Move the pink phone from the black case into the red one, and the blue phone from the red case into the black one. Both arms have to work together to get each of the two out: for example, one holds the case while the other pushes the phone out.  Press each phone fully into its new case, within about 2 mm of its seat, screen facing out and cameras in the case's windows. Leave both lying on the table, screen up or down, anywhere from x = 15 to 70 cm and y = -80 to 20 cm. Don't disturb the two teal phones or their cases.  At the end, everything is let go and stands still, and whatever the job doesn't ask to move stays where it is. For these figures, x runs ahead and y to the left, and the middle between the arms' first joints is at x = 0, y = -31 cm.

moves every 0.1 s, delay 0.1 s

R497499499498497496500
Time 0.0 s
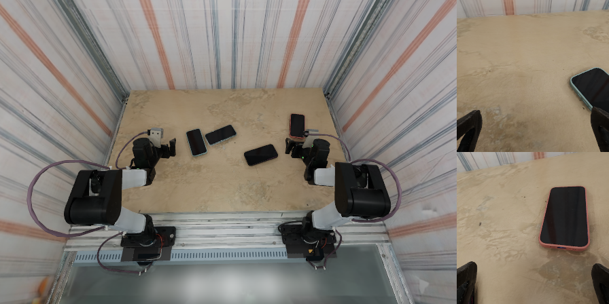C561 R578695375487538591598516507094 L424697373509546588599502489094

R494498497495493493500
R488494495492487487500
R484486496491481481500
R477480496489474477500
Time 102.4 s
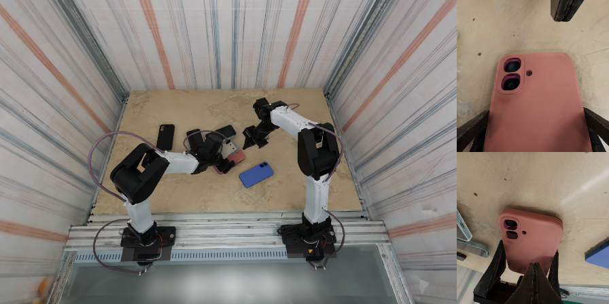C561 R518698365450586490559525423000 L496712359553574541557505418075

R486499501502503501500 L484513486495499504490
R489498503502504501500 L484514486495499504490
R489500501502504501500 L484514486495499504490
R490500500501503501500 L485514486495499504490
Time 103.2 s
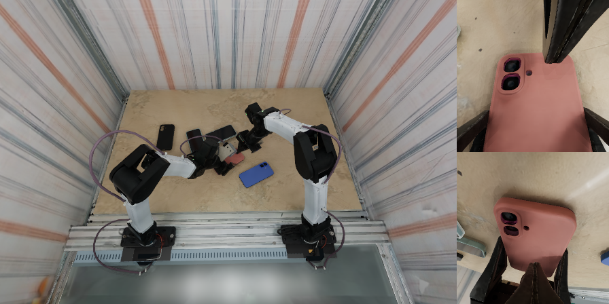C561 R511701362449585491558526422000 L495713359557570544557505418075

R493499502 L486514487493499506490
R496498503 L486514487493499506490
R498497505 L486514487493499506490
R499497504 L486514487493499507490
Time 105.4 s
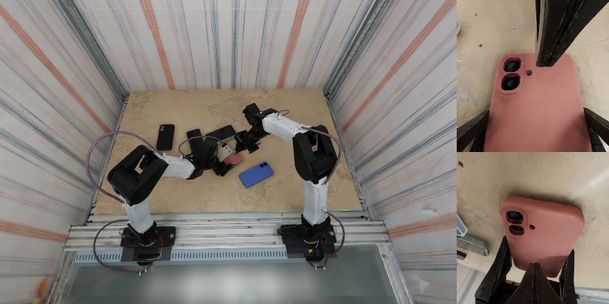C561 R509700361448585492556527421000 L494713358556570543557505418075

L492513493495499505490
L492513493495499505490
L492513493495499505490
L492513493495499505490
L492513493496499503490
L493513493498499501490
R497504499 L494513494500499498490
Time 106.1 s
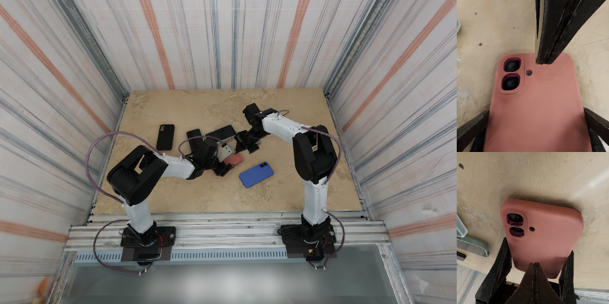C561 R509700361448585493556527421000 L494713357556570543557505418075

R495508498 L496513496501500496490
R492513497 L498512497502500495490
R491516496 L500511499502500495490
R491518497 L502510500501500496490
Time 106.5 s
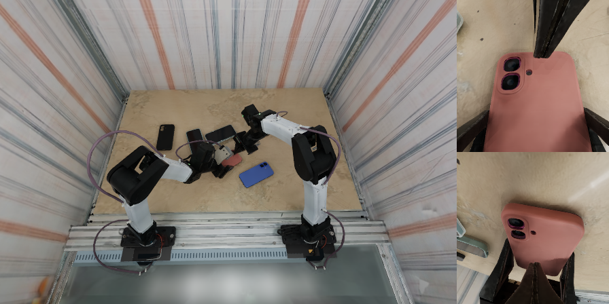C561 R508702361448585493556528422000 L492715356559566546558505419075

R492520498 L502510500
R495524497498501498500 L502510500
R497527496497501497500 L501511499
R504532494495501494500 L502509500499501500490
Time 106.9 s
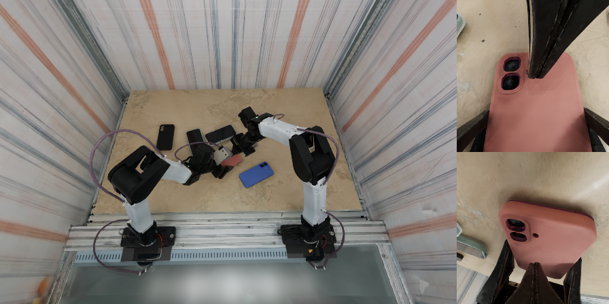C561 R505704360448585495556529422000 L492715356561564547558505419075

R510537492493501491500 L503507501500501499490
R515541490492501489500 L504505502501501499490
R518543488491501488500 L505503503501501498490
R517538487491501489500 L505503503501501498519
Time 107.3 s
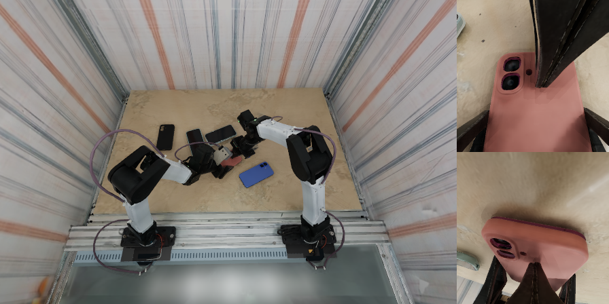C561 R506707359451587494556526422000 L492715356561564547558505419075

R516538487491501489500 L505503503501501498519
R516537488491501489500 L505503503501501498516
R515536488491501490500 L504503503
R515536488491501490500 L503492502
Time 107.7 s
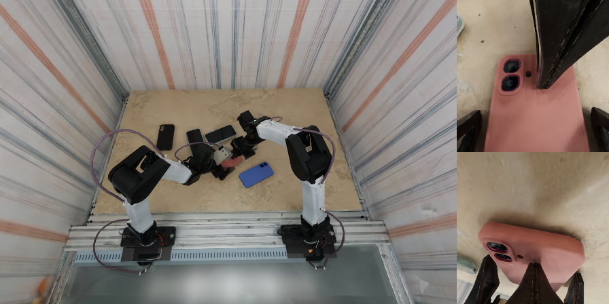C561 R506708359452588494557525422000 L493715356561564547558504419093

R515536488491501490500 L500480500
R515536488491501490500 L497463498
R515536488491501490500 L496445498
R517522491493501492500 L486438507503497496500
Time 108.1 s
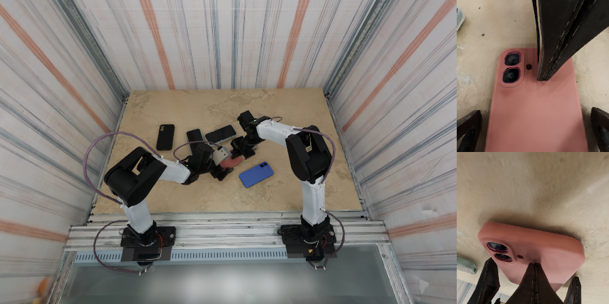C561 R506708359452588494557525422000 L490713354559567545558503419093

R519508494494500494500 L478437517506492495500
R521490499495500497500 L460447531506484495500
R522471501496499500500 L447454539507479496500
R526455506498500503500 L437460545508474496500
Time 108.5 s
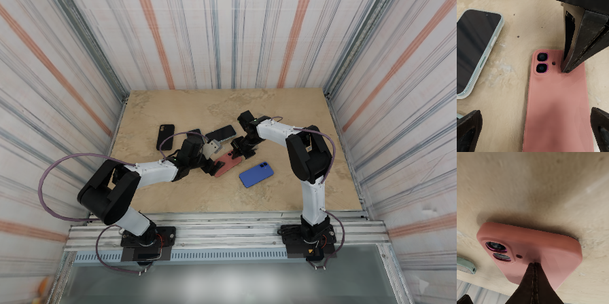C561 R508708359453588492557524421000 L479702357553569549567501426093

R524440512502499507500 L432463547509472497500
R541446508502499506500 L430468547510471498500
R559460501499500504500 L428471547510470499500
R575477493496501502500 L429473548511470499500
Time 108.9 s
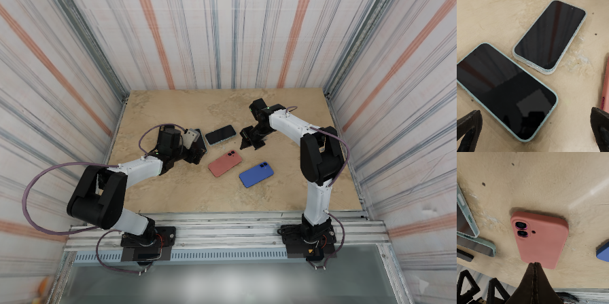C561 R518694364450587499554529421000 L455700366536570561586500450093

R580487487495501501500 L430473550512471500500
R574493477494500501500 L435476551513473500500
R566496471494499502500 L440476552514475501500
R554497468495498503500 L449473551516478501500
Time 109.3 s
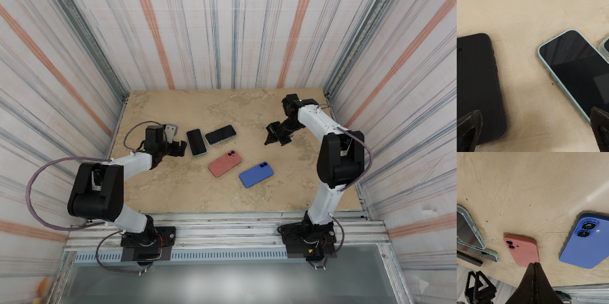C561 R544690365452588503548529417000 L433703373515573566597501478093

R547498467496498504500 L454469551517481502500
R536499467496498504500 L467472547518486502500
R528500469496498504500 L476477542518489502500
R518500473497498504500 L487480535517494502500
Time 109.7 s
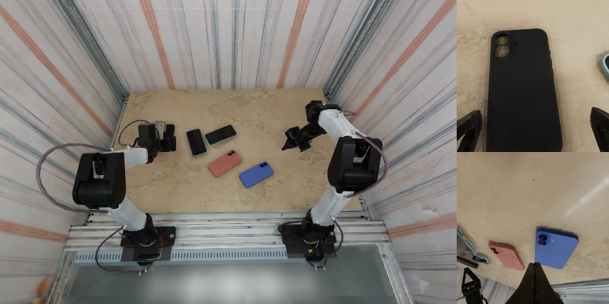C561 R561690359452588503546528416000 L421707378502574567600502495093

R513500477497498504500 L492479532517496502500
R506498483496498504500 L494473530517497503500
R502497487496498504500 L494471528517497503500
R499497488496499504500 L495471526516497503500
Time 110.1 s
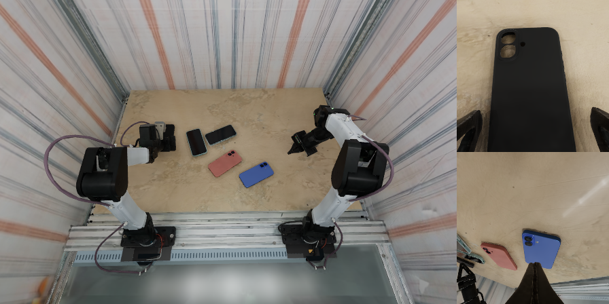C561 R565690355451587504546529416000 L420710380500573568600502498093

R499497489496499504500 L495472524515498502500
R499497489496499504500 L496473522514498502500
R499497489496500504500 L496474521513498502500
R499497489495500504500 L496474521513498502500
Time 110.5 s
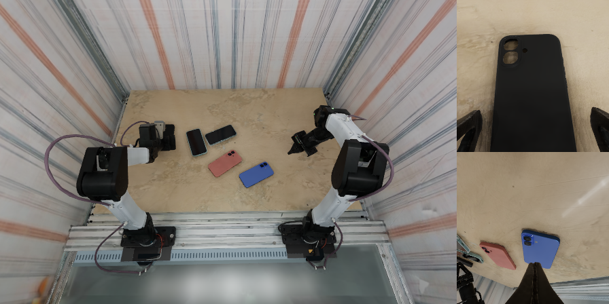C561 R565690355451587503547529417000 L420710381500572570600502498093

R499497489495500504500 L496474521513498502500
R499497489495500504500 L496474521513498502500
R499497489495500504500 L496474521513498502500
R499497489495500504500 L496474521513498502500
R499497489495500504500 L497476520512498502500
R498498491496500503500 L498478518511499501500
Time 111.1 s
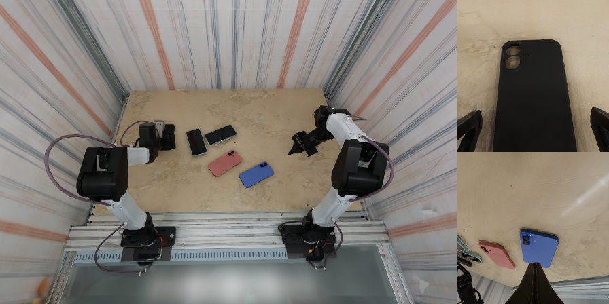C561 R566690354451587502547529416000 L419708383498570572600503499093

R497498494497500503500 L499481515509500501500
R498499496 L500484513507500501500
R498499498 L500485512507500501500
R498499498 L500485512507500501500
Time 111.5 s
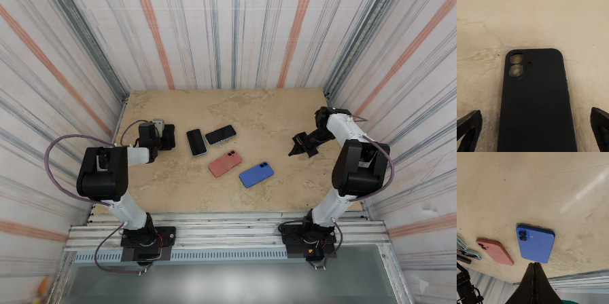C561 R566690352450586500546527416000 L419707384498568574600504500093

R499500499 L500485512507500501500
L500486511506500500500
L501486511506500500500
L501486511506500500500
L501486511506500500500
L501486511506501501500
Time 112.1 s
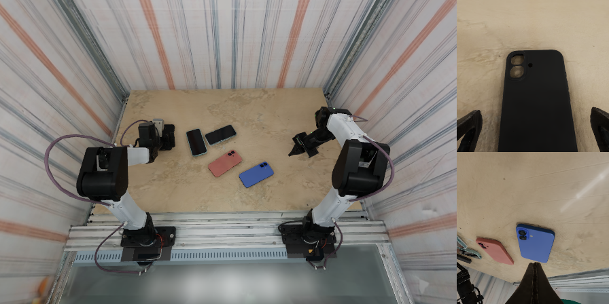C561 R565690352449586500546527416000 L419707384497567574600504500093

L501486511506501501500
L501487511506501501500
L501487510505501501500
L501488510505501501500
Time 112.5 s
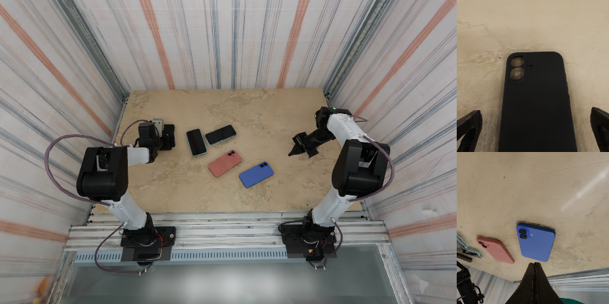C561 R565690352449586500546528416000 L419707384497567575600504501093

L501488509505501501500
L501488510505501501500
L501488510505501501500
L501488509505501501500
L501488510505501501500
L501488510505501501500
L501488510505501501500
L501488510505501501500
L501488510505501501500
L501490508504500500500
L501493505
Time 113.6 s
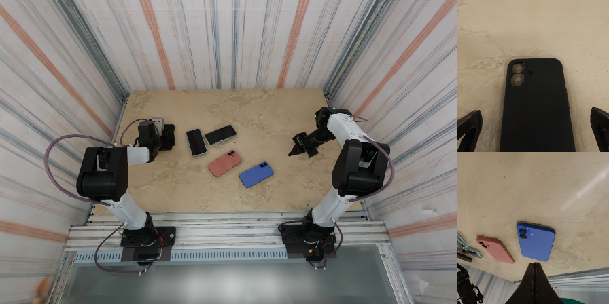C561 R565690352449586500546528416000 L418705386497565576600504501093

L500498502
hold
hold
L500508505
L500516510
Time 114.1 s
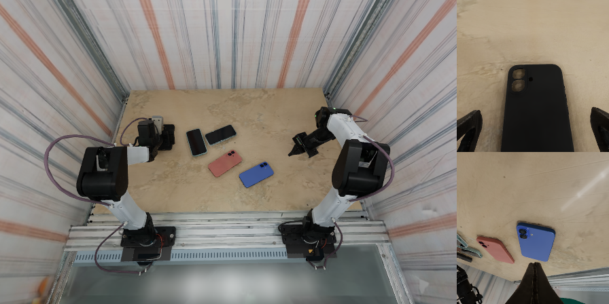C561 R565690352449586500546528416000 L418704387497564577600504501093

L500520511
L500518509
L500512506
L500509505503501501500
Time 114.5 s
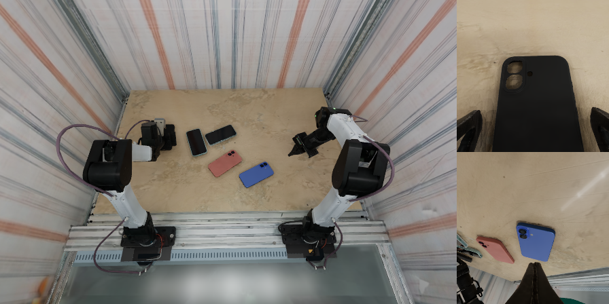C561 R565690352449586500546528416000 L418711389497565576600504501093

L501509503
L501511501
L501509499
L500506497
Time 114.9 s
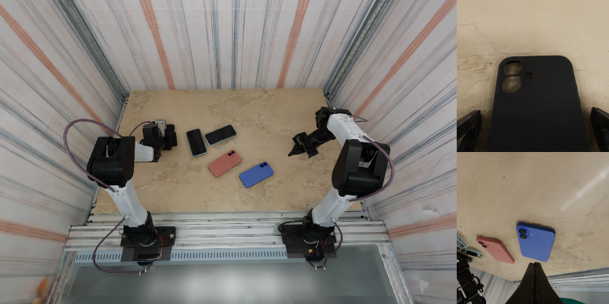C561 R565690352449586500546528416000 L418714391497563577600504501093

L501505495
L501505495
L501506494
L500507493
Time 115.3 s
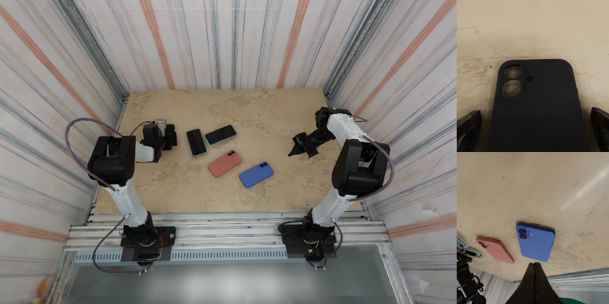C561 R565690352448586500546527416000 L418714392497562578600504501093

L500507494
L501507494
L501507493
L501507493
L501507493
L501507493
L501507493
L500507493
L500506494
L500505496
L500505496
